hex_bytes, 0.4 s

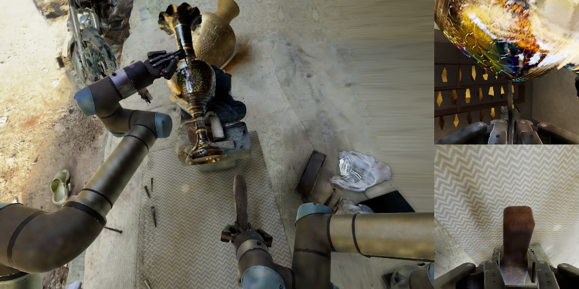R -31 778 244, -16 76 63, -96 -26 8, 35. L -178 486 683, 83 0 56, -56 0 83, 8. Camera 991, -11 82 57, 99 13 0

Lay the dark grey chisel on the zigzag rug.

D286A2B69A13721678FFF800800800800800800FFF
